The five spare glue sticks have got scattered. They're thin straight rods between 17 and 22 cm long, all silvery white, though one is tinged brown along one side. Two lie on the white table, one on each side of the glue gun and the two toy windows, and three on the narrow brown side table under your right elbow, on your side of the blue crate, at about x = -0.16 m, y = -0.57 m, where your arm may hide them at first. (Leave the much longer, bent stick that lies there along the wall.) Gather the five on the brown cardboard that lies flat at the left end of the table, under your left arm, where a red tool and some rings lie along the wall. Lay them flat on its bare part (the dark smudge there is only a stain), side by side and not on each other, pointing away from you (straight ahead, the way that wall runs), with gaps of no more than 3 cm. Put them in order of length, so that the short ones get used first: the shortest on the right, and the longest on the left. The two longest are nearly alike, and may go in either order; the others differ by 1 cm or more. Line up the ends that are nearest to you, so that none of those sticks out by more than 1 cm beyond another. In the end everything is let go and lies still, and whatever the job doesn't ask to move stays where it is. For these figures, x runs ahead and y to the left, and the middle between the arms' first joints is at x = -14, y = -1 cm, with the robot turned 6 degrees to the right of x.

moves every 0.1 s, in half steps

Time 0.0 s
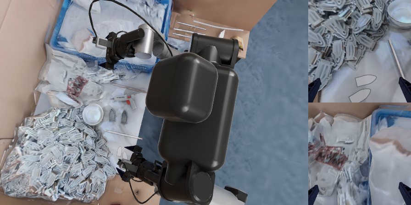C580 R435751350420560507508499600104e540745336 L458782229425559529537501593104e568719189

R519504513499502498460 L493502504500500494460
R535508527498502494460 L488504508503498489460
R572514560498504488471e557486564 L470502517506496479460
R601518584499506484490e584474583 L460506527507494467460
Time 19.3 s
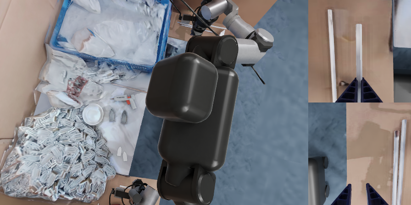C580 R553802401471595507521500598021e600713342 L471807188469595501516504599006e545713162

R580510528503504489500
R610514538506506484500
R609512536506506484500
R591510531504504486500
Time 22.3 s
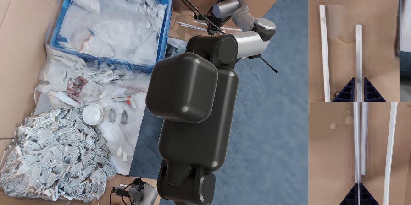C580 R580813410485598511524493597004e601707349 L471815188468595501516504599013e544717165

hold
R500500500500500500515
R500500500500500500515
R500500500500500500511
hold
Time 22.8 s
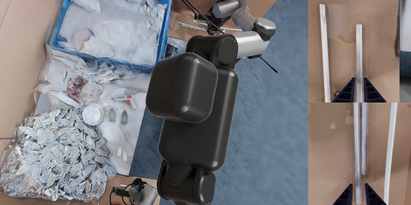C580 R580813410485598511524493597018e601707349 L471815188469595501516504599013e544717165

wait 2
R500502500
hold
R500502500
hold
Re503486510
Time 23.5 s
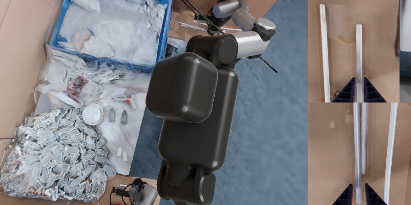C580 R580813410485598511524493597018e601707349 L471815188469595501516504599013e544717165

Re503486510
R504500499
hold
hold
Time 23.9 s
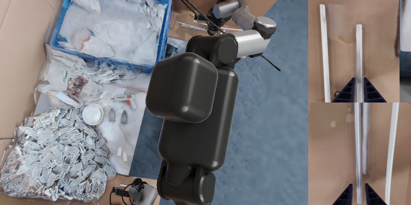C580 R580814410485598511524493597018e601706350 L471815188469595501516504599013e544717165

hold
R500500500500500500482
R501500498500500500482
R499500498500500500494
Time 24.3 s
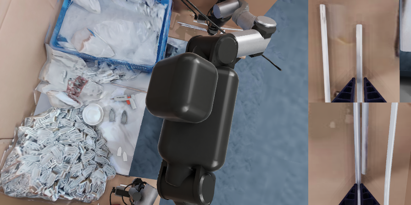C580 R580813410485598511524493597006e601705350 L471815188468595501516504599013e544717165

R498500501500500500495
R500500500500500500495
hold
R499488498 L500488500
R499474498 L501478502
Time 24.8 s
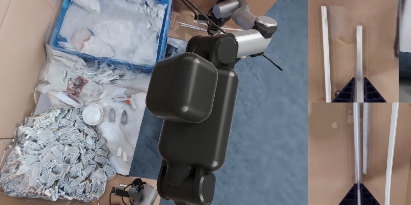C580 R580812409485598511524493597006e602704350 L470813188468595501515504599013e544717164

R499444496 L502458506
R496422493 L500442508
R495424491 L496444514
R495436489e519446492 L493454519
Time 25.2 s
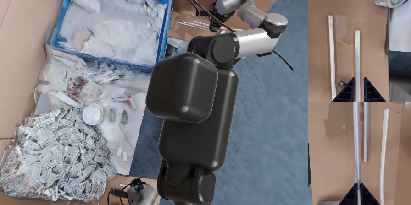C580 R579798407485598511525493597006e606695347 L470803190469595501515504599013e544713162

R496458493e511460497 L494470516
R497474497 L493482512
R498488499 L498492507
R500494500 L499498502
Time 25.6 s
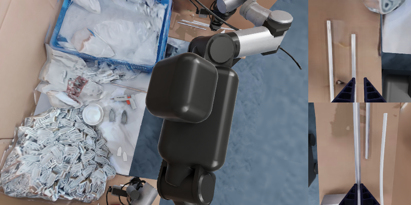C580 R579794406485598511524493597006e608690347 L469800192468595501515504599013e543713162

hold
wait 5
R493484485494500502495 L499494517506500498500
R489468470490500503495 L495488533513502496500
R477434444480498504495 L487476562524502497500
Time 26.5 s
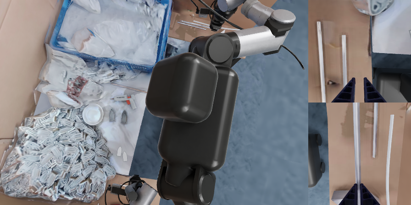C580 R576788401483598504524500597006e608687346 L469798197471595509516496599013e541713161

R465408419473498506495 L484466586534502496500
R449408415471498507495 L483462595538502495500
R438420412467498508495 L482464591536502495500
R414438417467496508495 L480464592534502496500
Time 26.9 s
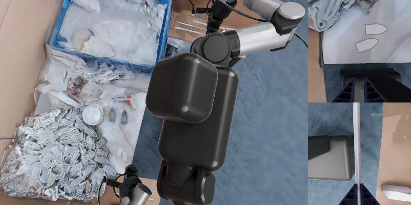C580 R564771382477595481524525594006e609677347 L466791217475590535516468594013e536715160

R401454421469498507495 L480464592534502494500
R387470423469498507495e479526548 L478466594534502494500
R384480426469498507495e472542559 L478466594534502494500
R378482428469496509495 L476464595532502495500
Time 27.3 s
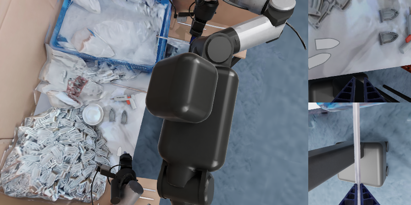C580 R541764366472587459522547585006e604681358 L462783237480580557515446582013e528721163

R380482428469496509495 L474466594532502495500
R379484426467498510495 L475466595532502495500
R381486423467498510495 L474466594530502495500
R386488421471498507495 L472464594527502494500
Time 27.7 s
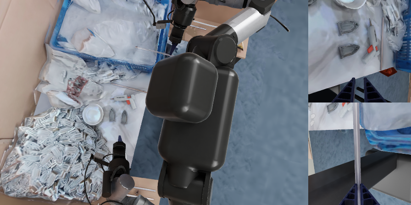C580 R516761350468573440518567572006e592690371 L456776257484566573514428568013e519729170

R387490417471498507495e432566544 L470464593527502494500
R390494412471498509495e428578532 L467464591525502494500
R391496408471500509495 L466466590525502494500
R396500404471500507495 L465464592525502494500
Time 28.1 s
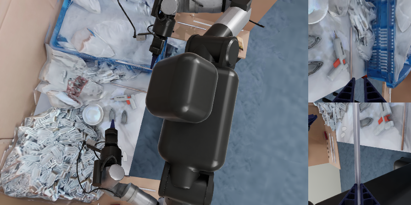C580 R492759332464557426514582556006e577704378 L449768276487551585511416552013e509736180

R398500403473498506495 L465466590524502495500
R398500403473498508495 L465464590524502495500
R396500404473498508495 L465466590524502495500
R409502415476500505495 L469470578520502496500
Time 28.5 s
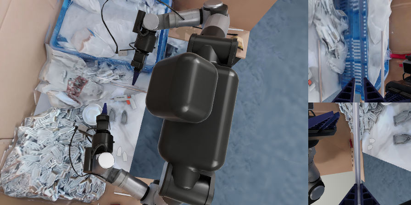C580 R471759312462539416509592539006e559720376 L441760294489536593508408537013e500740193

R424500429480500504495e429564459 L474476566515502495500
R450502452486500502495e452544466 L482484545511502497500
R468500470492500502495 L492490530508502498500
R486502488 L498498513
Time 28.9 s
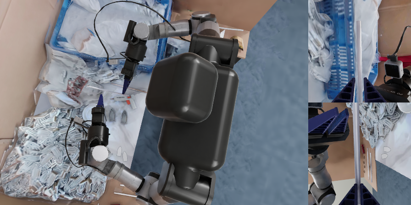C580 R462759303461531413508595530006e550728370 L438757303491530595507405530013e496741200

R495502497 L502500506
R498502501
hold
hold
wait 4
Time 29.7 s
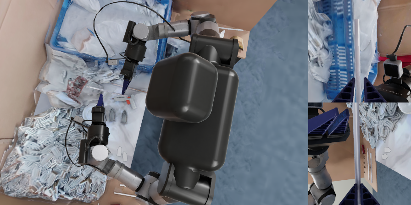C580 R462759303461531413507595530006e550728370 L438757303491529595507405530013e495741200

L498504509500500500512
L499508517500500500512
L499510530501500502507
L496512537
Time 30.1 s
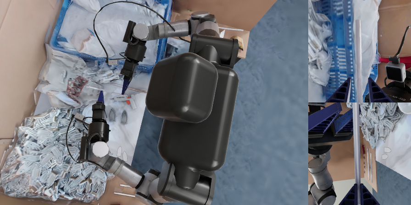C580 R462759303461531413507595530006e550728370 L438759307491529595507405530025e495741203

L497508530
L497504518e484494496
L498500507e486492489
hold
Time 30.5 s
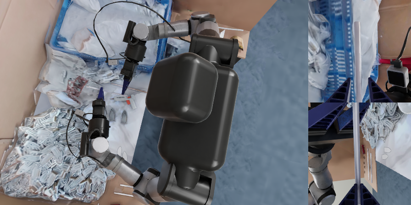C580 R462759303461531413507595530006e550728370 L437760311491529595507405529025e493741204

hold
hold
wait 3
L500500500500500500475
L500500500500500500475
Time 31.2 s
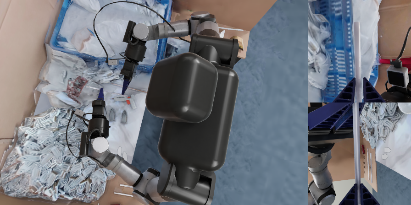C580 R462759303461531413507595530006e550728370 L437760311491529595507405530009e493741204

L500500500500500500488
L500500500500500500494
L500500500500500500494
L500500500500500500494
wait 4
R500500500500500500514
R500500500500500500511
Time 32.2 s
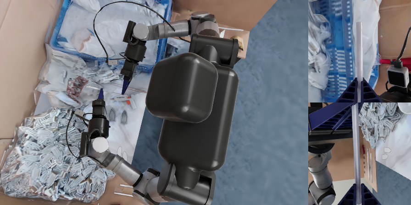C580 R462759303461531413507595530012e550728370 L437760311491529595507405530006e493741203

R510494520500500500508 L501494483
R518488538 L504490463
R549492573510502499500 L515500424492498500494
R579498595520504498500 L527510396486496502494
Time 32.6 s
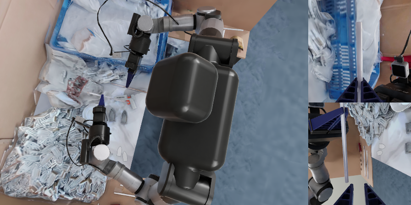C580 R469758314461535415508593535016e557722373 L439759300490532594507406533006e496740195

R596506596529506498500 L535526389480494504494
R602514590532508496500 L542538396476494505494
R606516589532508496500e609434486 L544542397475494506494
R606516589533508498500e601440469 L544542397475494506494
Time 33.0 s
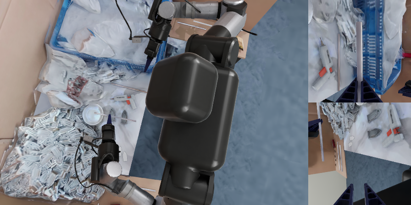C580 R490761333457554428512583555016e579708374 L447767278485547587509413549006e509735179

R604516588535508498500 L544542397475494506494
R604518590534508496500 L543542395474494504494
R603518592536506493500 L543542395474494504494
R601520593535504491500 L543542395475494506494
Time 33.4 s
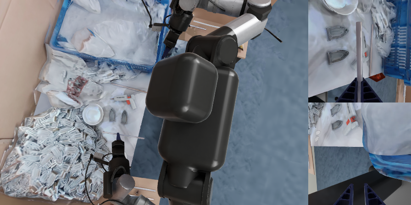C580 R512765352457572446517565574016e595696365 L456776256479562576510424565006e523727168

R599522593538502493500e550470445 L541544394473494506494
R600524595539504492500e545480442 L537544393470494505494
R598522596539504490500 L532544392468496504494
R600524595538502488500 L530546391466498504494
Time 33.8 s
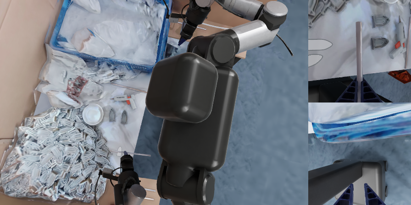C580 R533771373461587470521540589016e604691355 L463785233474577559510441580006e535717161

R596528596539502490500 L525546390464500505494
R592532598537502491500 L523546391464500505494
R581546601535502491500 L517548390460500506494
R569560603533504492500e499540482 L515550389457500504494
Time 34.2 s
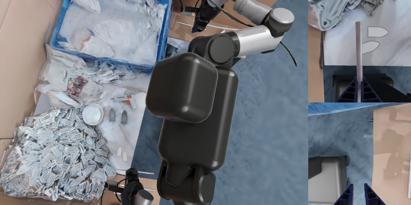C580 R551780394468595496523512597016e607691348 L467795210470589535512467594006e541711160

R547576594527504494500e487558498 L511548390457502503494
R528588594524504495500 L509550391456504501494
R518582580520504496500 L505544407461504501494
R511572565515502495500 L502538422465502502494
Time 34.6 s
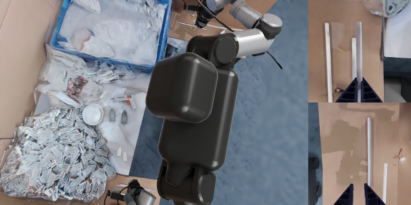C580 R558796413472595514525493597016e603701350 L467804188468595507516498599006e542712160

R506550542508502498500 L502526451477502501494
R501530525504502501500 L504518472487500500494
R502512512 L502508485494500500494
R501504502 L503504495
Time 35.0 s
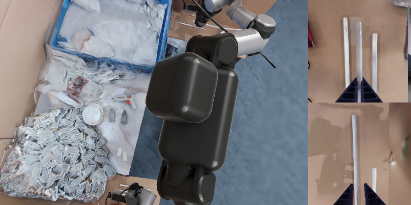C580 R559802418472595517526490596016e600706352 L467807183468595499516507598006e543714162

hold
hold
hold
R499518498 L502512499
R503536497 L502522499
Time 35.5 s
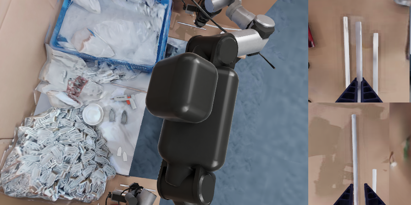C580 R559804418472594517526490596016e599707352 L467809183468595499516507598006e542714162

R507544496 L502528499
R506544498 L500528500
R503534497 L502522499
R501524498 L500516500
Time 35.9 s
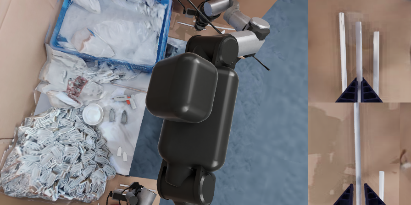C580 R560812418472594517526490596016e597711352 L468814183469595499516507598006e542717163

R500514500e498494513 L500510500
R500510500e500490515 L500506500
R506504498
R504502499
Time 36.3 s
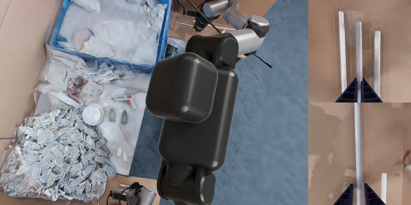C580 R559813417472594517526490596016e597710354 L468815183469595499516507598006e542717164

hold
hold
hold
R500500500500500500484 L500500500500498500514
R500500500500500500484 L500500500500498500507
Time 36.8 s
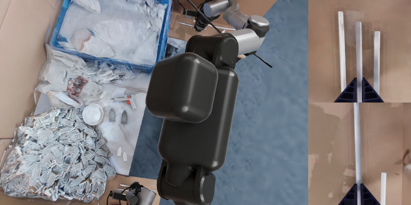C580 R560813418472595517526490596007e597710354 L468815183468595499516507599012e542717164

R500500500499500498495
R500500500499500498495
R500500500500500500495
hold
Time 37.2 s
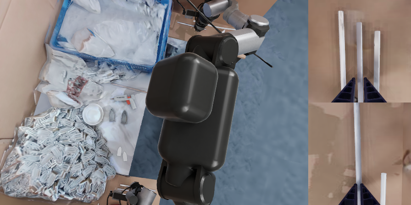C580 R559813418473595517526490596006e597710354 L468815183469595498515507599013e542717164

hold
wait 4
R501478496 L501484502
R502456493 L499468502
R501412477496498501495 L499446525508502498500
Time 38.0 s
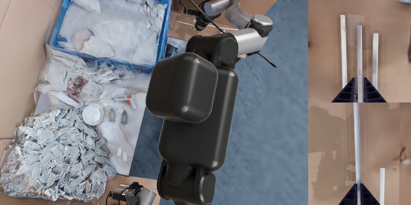C580 R560807415472595516527491596006e600705352 L467810184469595500515505599013e542716163

R500380460492498502495 L498430549516502497500
R495380437487496504495 L492438571524502497500
R489392416478496504495 L493456588530502495500
R483406401471496507495 L489462593532504496500
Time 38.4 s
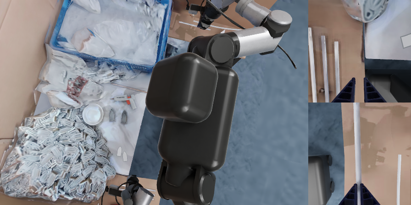C580 R558784400469595502526506596006e607691347 L467799200472594518516486598013e539713160

R474416395469494507495 L489460595534504496500
R456430394467496508495 L489460593532502495500
R439440395465496509495 L486462592532502495500
R419454403465496509495e492510521 L487462596534502494500
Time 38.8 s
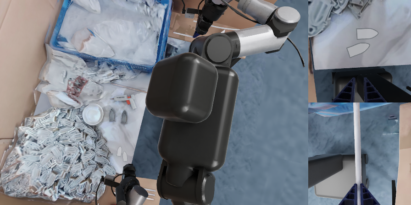C580 R547770378463590477523533592006e608684347 L464790221477588542516461591013e534716160

R404464410465498509495e484526536 L489464593532502495500
R390470414466496510495 L490464593532502495500
R392478413466496510495 L491462595532502495500
R390480414466498510495 L489462595530502495500
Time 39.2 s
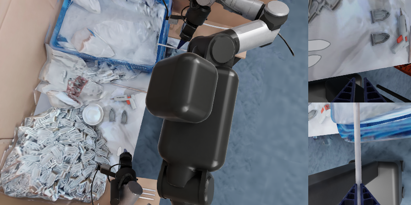C580 R525764360457579455521557580006e603691357 L462782241481576561515440579013e529722164

R390480412465498509495 L487462596529502493500
R393484409467496510495 L489462595529502493500
R395486408467496510495e444570536 L489462595530502495500
R396488404469498507495e438576529 L489462595529502493500
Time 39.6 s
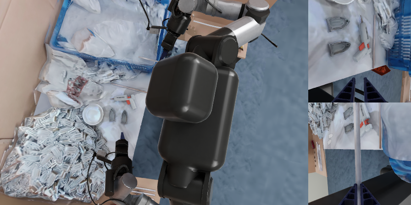C580 R503761341453563438517575564006e592703366 L460774261485562577513424564013e522730171

R396492404471498509495 L489462593527502494500
R399494401471496509495 L487460596527502494500
R400496403473498508495 L489460595527502494500
R400496403473498508495 L489460593527502494500
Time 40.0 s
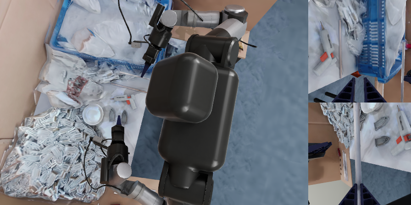C580 R481760322450546427512587547006e577717368 L457765281488546588510412547013e516737181

R401494400473498506495 L489462593527502494500
R413496413476498505495 L489468583524502495500
R428496428481498506495e431560465 L492472569520502496500
R450498452487500504495e453542468 L495482545511502497500
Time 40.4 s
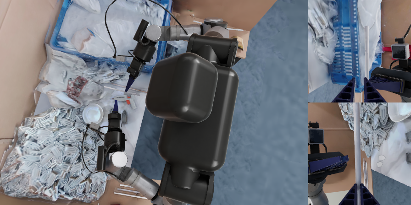C580 R464759305449532420508594533006e562730364 L455758297490531594508406532013e511742191

R470498471490500503495 L498490528508502498500
R486500488 L500496513
R496500495 L501500504
hold
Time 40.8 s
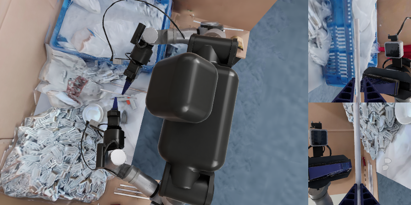C580 R461759303449529419507595530006e559733362 L454757299491529595507405530013e510743193

hold
L498506509500500500513
L499508517500500500513
L498510528500500500507
